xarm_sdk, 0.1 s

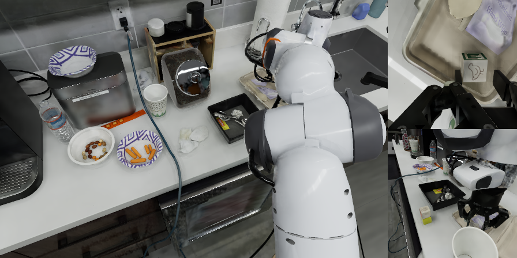R 417 -635 41, -1 -2 -100, 36 -93 2, 45. Camera 165 112 759, 43 -41 -80, -68 -73 0
arm.set_servo_cartesian([417.4, -634.6, 40.9, 178.9, 1.1, 21.1])
arm.set_gripper_position(438)

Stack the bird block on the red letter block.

arm.set_servo_cartesian([424.7, -629.8, 47.7, 180.3, 0.0, 20.6])
arm.set_gripper_position(445)
